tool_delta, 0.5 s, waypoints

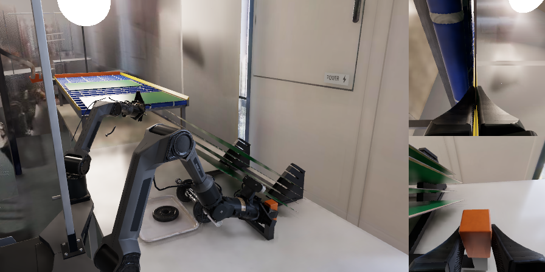R 203 510 879, 79 36 50, 52 6 -85, 32. L -357 354 1764, -11 0 99, 0 -100 0, 2. Camera 610, 0 29 96, 100 0 0

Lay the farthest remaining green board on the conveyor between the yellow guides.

R500500500500500500468 L503499499499502501498
